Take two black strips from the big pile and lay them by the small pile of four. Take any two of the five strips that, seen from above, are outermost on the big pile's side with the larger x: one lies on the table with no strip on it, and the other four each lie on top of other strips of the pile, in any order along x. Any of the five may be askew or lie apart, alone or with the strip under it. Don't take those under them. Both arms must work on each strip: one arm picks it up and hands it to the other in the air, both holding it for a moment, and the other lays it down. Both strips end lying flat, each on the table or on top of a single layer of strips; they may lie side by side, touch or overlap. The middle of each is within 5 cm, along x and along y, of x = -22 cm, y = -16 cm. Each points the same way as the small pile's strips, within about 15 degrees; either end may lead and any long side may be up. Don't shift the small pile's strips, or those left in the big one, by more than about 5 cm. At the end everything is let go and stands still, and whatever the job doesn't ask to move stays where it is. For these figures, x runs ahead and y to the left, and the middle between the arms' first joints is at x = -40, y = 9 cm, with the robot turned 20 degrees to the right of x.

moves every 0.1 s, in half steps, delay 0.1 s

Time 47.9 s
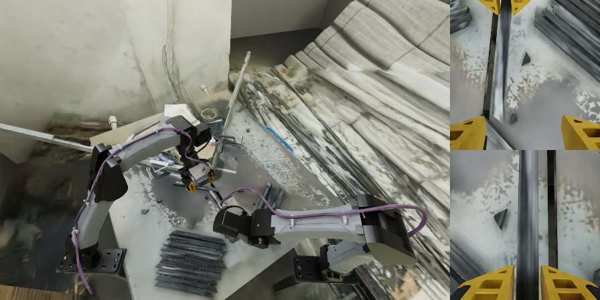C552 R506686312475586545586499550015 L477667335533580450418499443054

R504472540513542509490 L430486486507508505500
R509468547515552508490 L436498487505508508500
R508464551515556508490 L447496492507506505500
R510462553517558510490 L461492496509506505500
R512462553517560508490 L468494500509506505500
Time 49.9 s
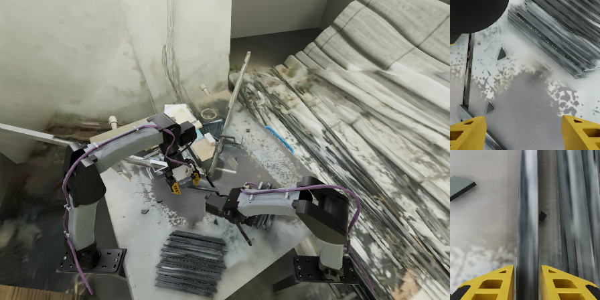C552 R523699330530585544586497449015 L468664333532581451416500446054

R488510521514496500490 L494504499
R488504517512496501490 L494506499
R486504516510496501490 L494504499
R487508512508496503490 L494504499
R487510510506496503490 L496504498
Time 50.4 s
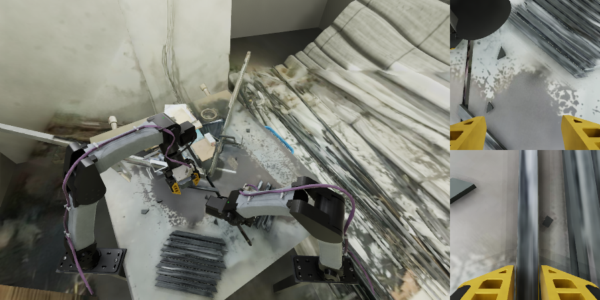C552 R524701332531582547586498448015 L468664333531582452416500446054

R487510510504496504490 L496504498
R485510508504496502490 L496504498
R485510506 L496504498
R485510506 L496504498
R485510506 L496504498
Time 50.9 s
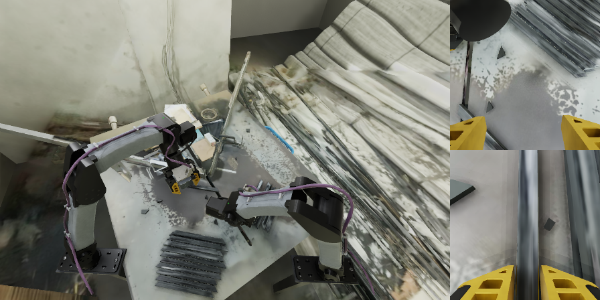C552 R524702332531582549586498449015 L468664333531582452416500446054

R485510506 L496502498
R485510506 L496502498
R485510506 L498502498
R485510506 L498502498
R485510506 L498502496
R485510506 L498502496
R485510506 L498502496
R485510506 L498502496
R485510506 L498502496
R485510506 L498502498
R485510506 L498502498
R485510506
R485510506
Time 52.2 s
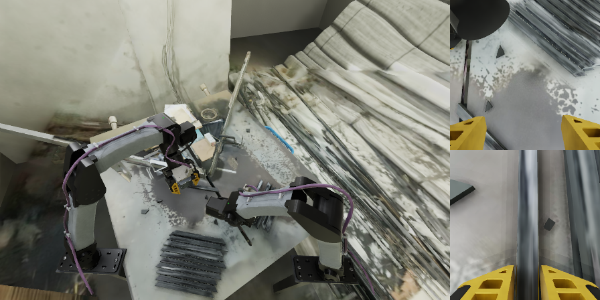C552 R524702332531582549586498448015 L468664333531582452416500446054

R485510506
R485510506
R485510506
R485510506
R485510506
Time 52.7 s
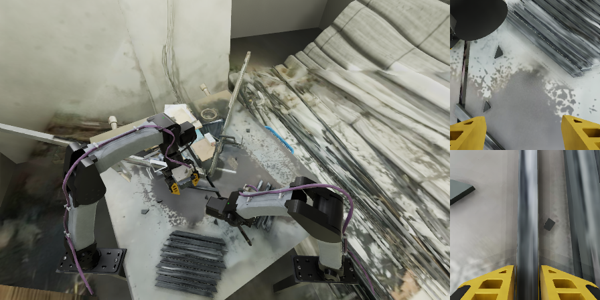C552 R524702332531582549586498448015 L467664333530582451416499446054

R485510506
R485510506502496504517
R485510506502496504517
R485508506502496504514
R486508504
R484508504
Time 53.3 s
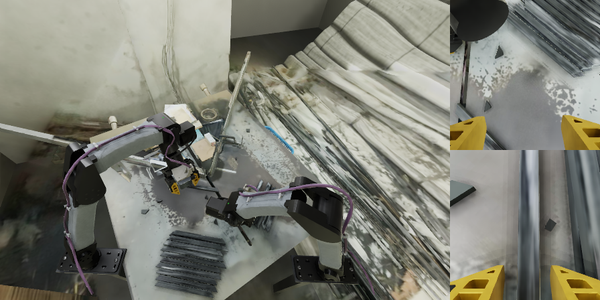C552 R524702332531582549586499448031 L468664333530582451416499446054

R486508504
R486508504
R484508504
R484500504
R483490506
R481468508
R477446511
R475414509
R475386509502494502500
